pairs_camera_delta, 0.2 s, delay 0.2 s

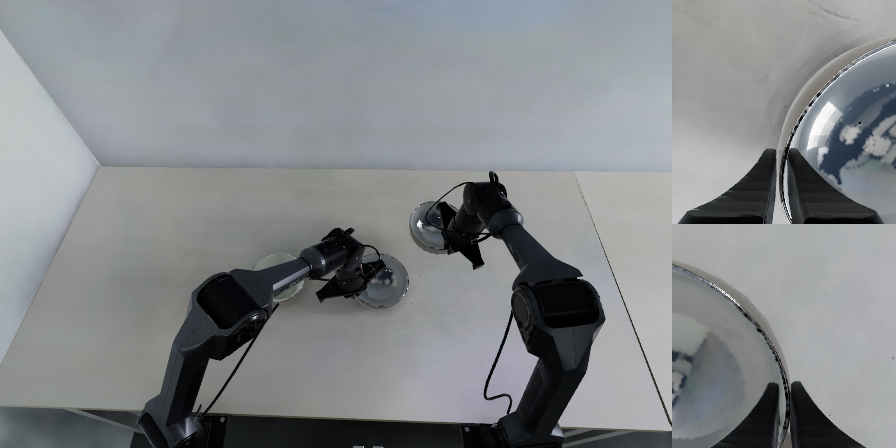R 267 58 937, -3 49 87, 38 82 -44, 6. L 42 159 945, 13 52 85, 89 -43 12, 5. Camera 936, -1 -56 -83

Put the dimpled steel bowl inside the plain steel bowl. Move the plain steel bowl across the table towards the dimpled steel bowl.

R: position x=+0 y=+0 z=+0 rotation rx=+0.1 ry=+0.0 rz=+0.0 grip=-6 | L: position x=+1 y=+0 z=+0 rotation rx=+0.0 ry=+0.0 rz=+0.0 grip=+20
